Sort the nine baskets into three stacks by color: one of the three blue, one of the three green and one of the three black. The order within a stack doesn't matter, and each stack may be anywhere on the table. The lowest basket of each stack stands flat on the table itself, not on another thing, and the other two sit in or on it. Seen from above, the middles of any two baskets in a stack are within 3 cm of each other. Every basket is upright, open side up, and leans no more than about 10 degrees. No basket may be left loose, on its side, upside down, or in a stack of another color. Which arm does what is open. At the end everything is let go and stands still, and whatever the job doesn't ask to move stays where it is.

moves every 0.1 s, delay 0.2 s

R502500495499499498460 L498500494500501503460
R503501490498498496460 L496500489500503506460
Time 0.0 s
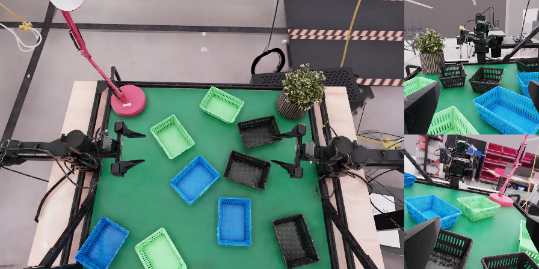C567 R557707324401504515514479597079 L454701323600497502503505400079

R509502475495495489470 L488502471499508515470
R515503462492493484490 L482504456499512523490
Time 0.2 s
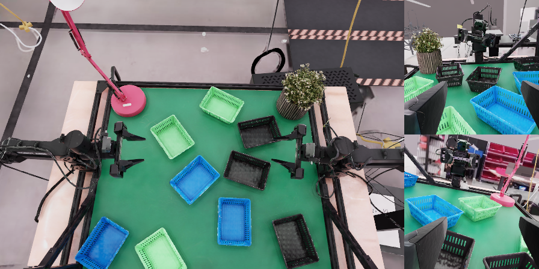C567 R558707321401508512510481598042 L452702319600503498498505400042

R518503454490492481500 L477504447500514527500
R518505453490492480500 L477507446500514528500
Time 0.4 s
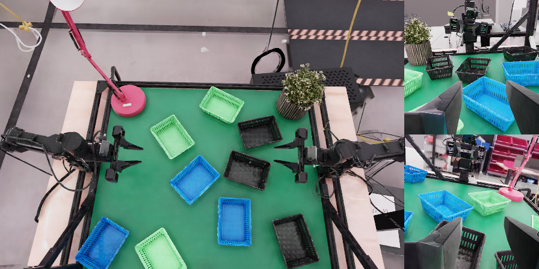C567 R561707314402518507504484599037 L449702312598516491490504401037

R519507451489491480500 L476509444499515529500
R519510451490491479500 L476511445499515529500
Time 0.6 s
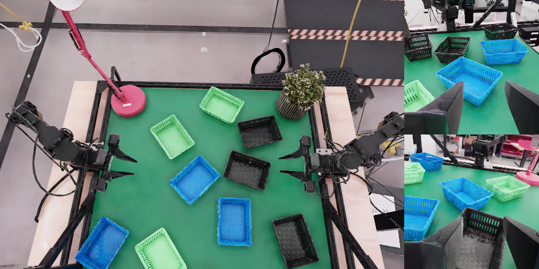C567 R564708305405531499497492600037 L445704301592535481480501402037

R519512452490491479500 L475516445500515529500
R519515452490491479500 L475519445500515529500
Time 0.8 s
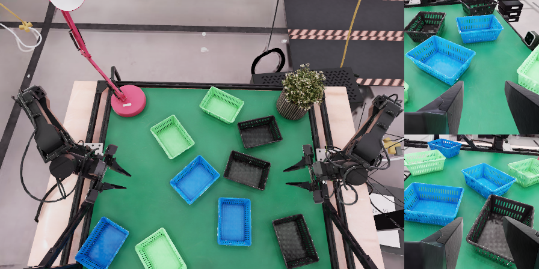C567 R568710295411544490490501599037 L440706290580553472470495405037

R518521455491491481500 L477527448500514528500
R517526458491492482500 L478532451499514526500
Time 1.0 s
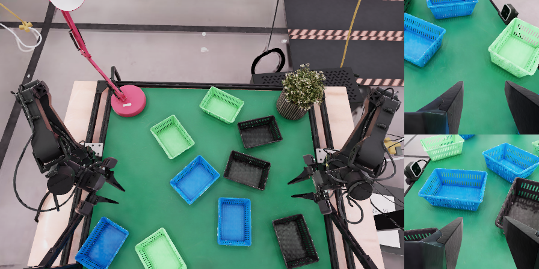C567 R572714283421558479483512598037 L434711276560571463460487409037

R513532470494494487500 L484539465500510519500
R508533481496496492500 L490540477499506512500
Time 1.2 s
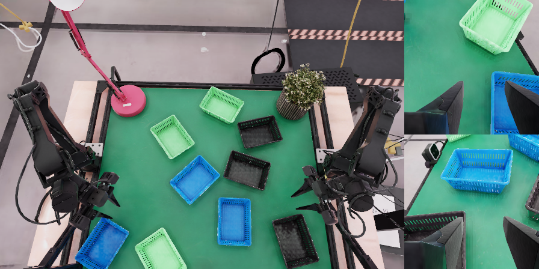C567 R574718277428563473480518596037 L430718269546580460455482412037

R503524492498498496500 L495530490500503506500
R501513497 L498516496
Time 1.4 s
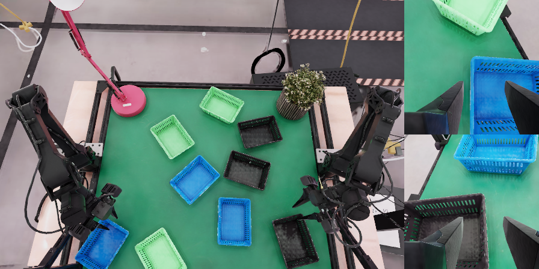C567 R576726272433568469478522595037 L428727264536583458453477415037

R501505499 L499506499
L499502500
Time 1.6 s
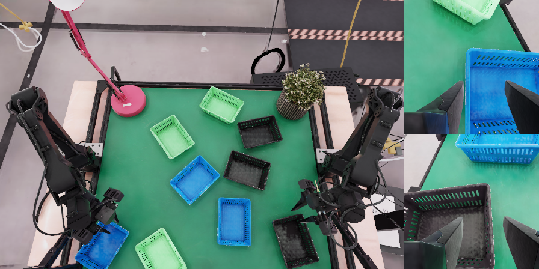C567 R576728272434568468478523595037 L427729263534584458453476415037

hold
hold
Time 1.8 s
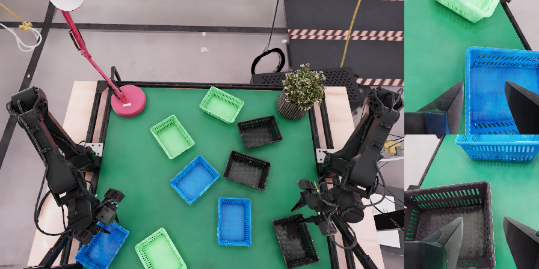C567 R576728271434568468477523595037 L427730263534584458452477415037

hold
R500509501 L500509502
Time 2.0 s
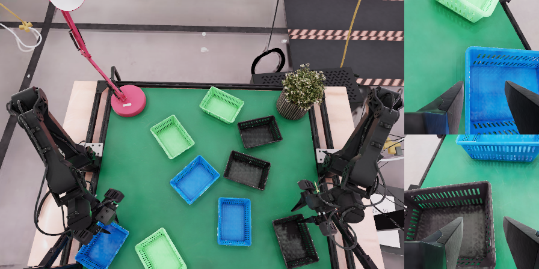C567 R576729271434568468477522595037 L427730263534584458452477415037

R500517501 L500517503
R501524501 L499523503
R501525501 L499524503
